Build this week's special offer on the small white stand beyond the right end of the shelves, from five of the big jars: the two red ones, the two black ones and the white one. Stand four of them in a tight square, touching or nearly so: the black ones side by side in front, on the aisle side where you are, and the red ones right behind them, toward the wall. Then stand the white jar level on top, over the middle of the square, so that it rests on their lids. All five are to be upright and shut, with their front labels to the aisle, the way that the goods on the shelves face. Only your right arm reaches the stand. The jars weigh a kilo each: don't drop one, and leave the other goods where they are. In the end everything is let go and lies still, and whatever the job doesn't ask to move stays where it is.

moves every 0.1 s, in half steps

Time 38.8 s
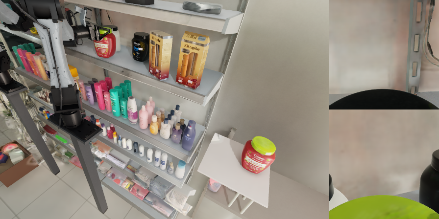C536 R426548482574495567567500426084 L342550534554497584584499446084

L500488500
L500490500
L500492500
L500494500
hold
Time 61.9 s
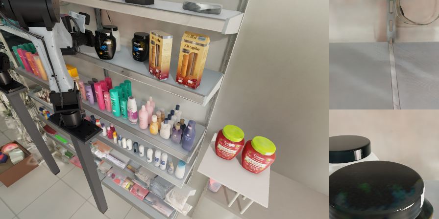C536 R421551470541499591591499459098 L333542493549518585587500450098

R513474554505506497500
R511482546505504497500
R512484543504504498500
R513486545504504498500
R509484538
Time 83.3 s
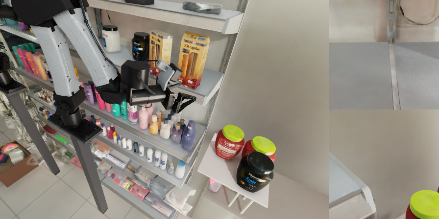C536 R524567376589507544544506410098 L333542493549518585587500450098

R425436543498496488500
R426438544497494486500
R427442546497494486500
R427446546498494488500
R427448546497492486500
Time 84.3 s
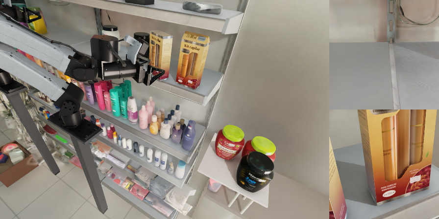C536 R495558399579509560560504420098 L333542493549518585587500450098

R433460541501496488500
R436460537502498487500
R439458535504498486500
R444458535505500488500
R446454534505502488500
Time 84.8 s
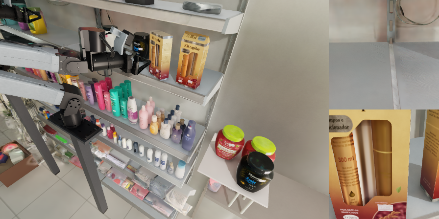C536 R480556413571510569569502428098 L333542493549518585587500450098

R450450534507506487500
R453440535511508487500
R460436531513510486500
R468434533517512489500
R471436539518514490500
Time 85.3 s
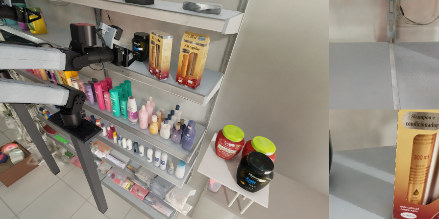C536 R467556426566510575575497434098 L333542493549518585587500450098

R472440540517514493500
R475444543518514495500
R479442545518514495500
R478444548519512497500
R478448553520512498500
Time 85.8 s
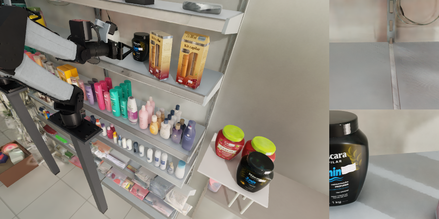C536 R458555441565509575576494435098 L333542493549518585587500450098

R480448556520512498500
R482450555520510498500
R490448533521510500500
R494444526521508500500
R494442526521508500500
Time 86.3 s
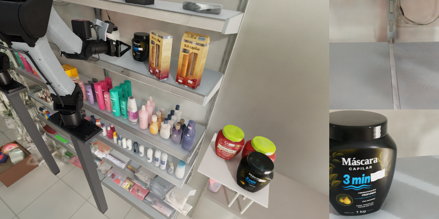C536 R454557452567508574574493433098 L333542493549518585587500450098

R489444531521506500500
R491446525519504501500
R494446519519504501500
R494444515521504500500
R495442512521504500500
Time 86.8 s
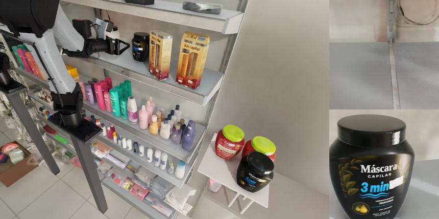C536 R452557458568507573574493433098 L333542493549518585587500450098

R495444512519504501500
R495444512519504501500
R495444512519502501500
R498444508519502501500
R497444504519502501500
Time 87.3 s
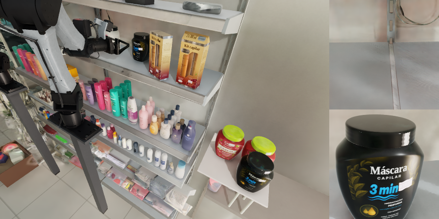C536 R451558461568507573574493433098 L333542493549518585587500450098

R498442501519502501500
R500444500519502501500
R502444499519504501500
R502444499519504501500
R501452497514502501500
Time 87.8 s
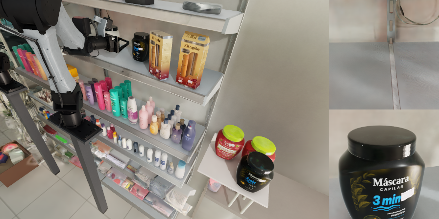C536 R451554461568504573573496432098 L333542493549518585587500450098

R502466495510502501500
R500476496507500501500
R499490498
hold
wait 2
R517494523504504498500
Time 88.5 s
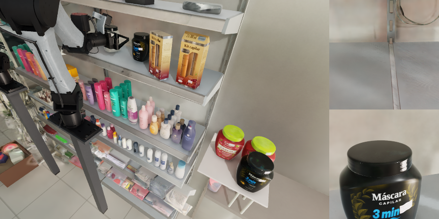C536 R451550461569501573573499431098 L333542493549518585587500450098

R536490546506508494500
R534498545503508494500
R545514549496510493500
R553504556498510492500
R557504560498510492500
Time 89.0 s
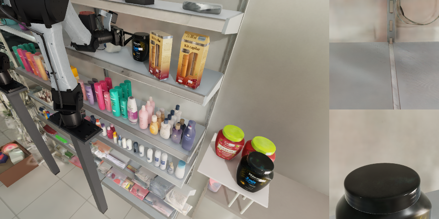C536 R458547471574495567568502426098 L333542493549518585587500450098

R561506562496512493500
R558510557495510496500
R554518553494508497500
R540522535494506497500
R534528529492504498500
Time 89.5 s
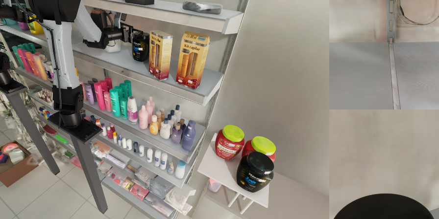C536 R467545480578492562562502422098 L333542493549518585587500450098

R533532528492502498500
R535530527493504499500
R528530523493502499500
R524528519493500499500
R523532517493500499500
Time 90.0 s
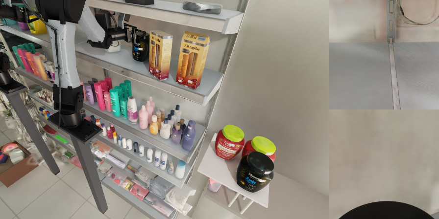C536 R471546483580492560560502420098 L333542493549518585587500450098

R526534518493500499500
R525536521493500499500
R523532517493500499500
R519528515495500498500
R518526513
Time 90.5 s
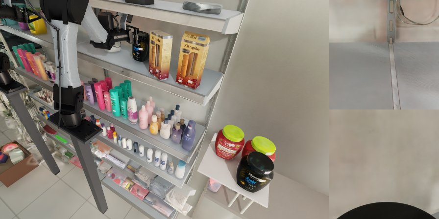C536 R473548485581493559559502419098 L333542493549518585587500450098

R517528511493500499500
R515528510493500499500
R514524509493498499500
R514526509493498499500
R514528509493498499500
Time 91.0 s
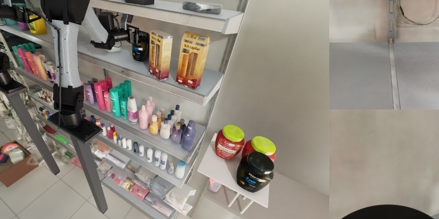C536 R474548485581493558559502419098 L333542493549518585587500450098

R514528509493498499500
R511524508493500499500
R505512504
R499502503
R501500502
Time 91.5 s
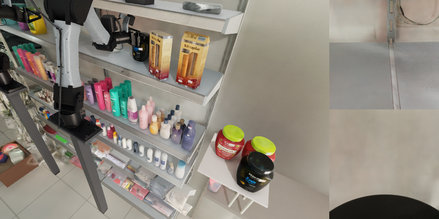C536 R475551486581494559559499419098 L333542493549518585587500450098

hold
hold
hold
hold
R502500499500500500471
R500500500500500500471
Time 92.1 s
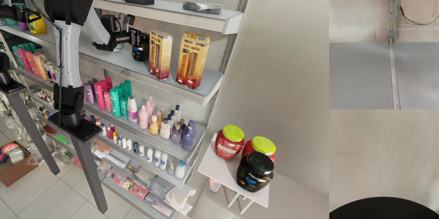C536 R476551486581494558558499419085 L333542493549518585587500450098

R498504501500498500485
R498504501500498500485
R498504501500498500485
R497488499502498499490
R497470499506498499490
R497472499506498499490
R497472499506498499490
R497472499506498499490
R497472499506498499490
R497472499506498499490
R497472499506498499490
R497474499506498499490
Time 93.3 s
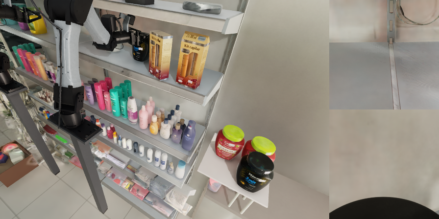C536 R476551486581494559559499419085 L333542493549518585587500450098

R497474499506498499490
R497474499506498499490
R497476499506500499490
R498476496506500499490
R498476496506500499490
R498478496506500499490
R498478496506500499490
R498478496506500499490
R499480498506500499490
R499480498506500499490
R499480498506500499490
R499480498506500499490
R499480498506500499490
R499482498506500499490
R499482498
R499482498
R499484498
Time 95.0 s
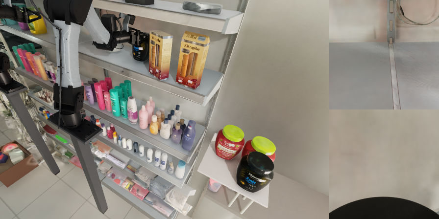C536 R476550486580494559559499420085 L333542493549518585587500450098

R499484498
R499488498
R500494500
hold
hold
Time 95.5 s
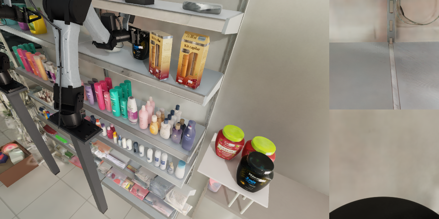C536 R475549486580493559559500420085 L333542493549518585587500450098

hold
R488518482494500501490
R472536461487500500490
R467548447480500502490
R455556433479498502490
R451560426480498502490
R449560423482498501490
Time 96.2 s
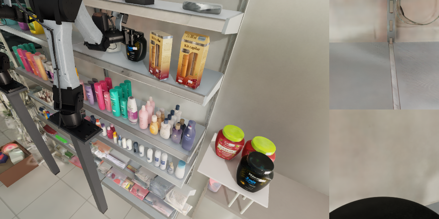C536 R467549477578494562562498422085 L333542493549518585587500450098

R450556420484500500490
R452552419484500500490
R453554421482502501490
R454556420482502501490
R455558417481500499490
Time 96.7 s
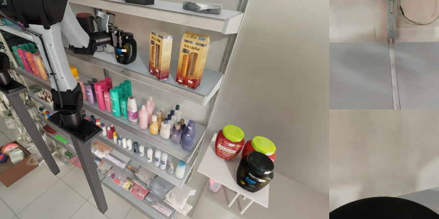C536 R456547462576493565565499424085 L333542493549518585587500450098

R459562420478500498490
R462562418478500496490
R463560420478500496490
R465564423475500495490
R487566421473500496490
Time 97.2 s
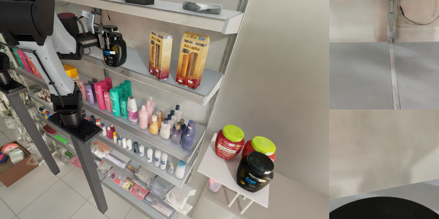C536 R447545447573492568569500427085 L333542493549518585587500450098

R505568417472502495490
R515566423475504495490
R533560439478504496490
R547558452478502498490
R558556460481500499490
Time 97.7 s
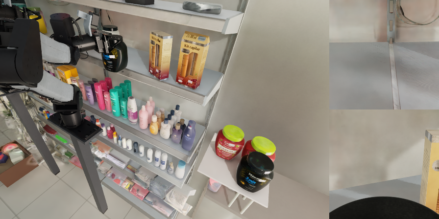C536 R454543429576492565565499424085 L333542493549518585587500450098

R559556466485496501490
R553558476484490504490
R550560482485486506490
R548562488486484508490
R550564491485482510490
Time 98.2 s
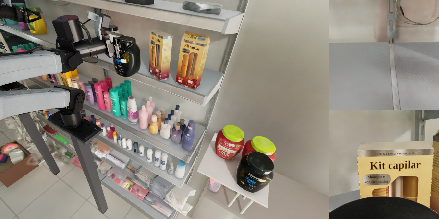C536 R469541415580488559559500419085 L333542493549518585587500450098

R549568494483480511490
R550572496484480513490
R551570493487478514490
R549572494489478517490
R554576491488478520490
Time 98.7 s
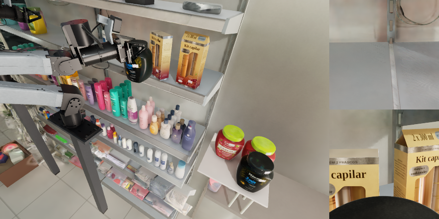C536 R482540404581486557558498418085 L333542493549518585587500450098

R561582490489480522490
R560584486490482524490
R562592480492484527490
R565596474494488531490
R567596468497490531490
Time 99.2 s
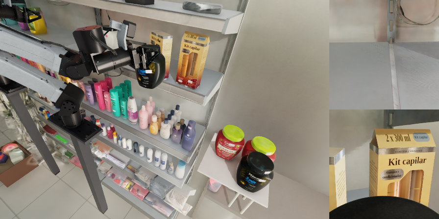C536 R493542396578486561561494421085 L333542493549518585587500450098

R572594461497494533490
R574586456500498530490
R575574453501500527490
R577558449502500521490
R581548447503502519490
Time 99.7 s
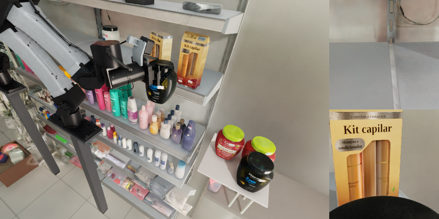C536 R506550387579492561561496421085 L333542493549518585587500450098

R580548446504504516490
R580560446505504518490
R580572446505504522490
R580580446506506524490
R577584445507506521490
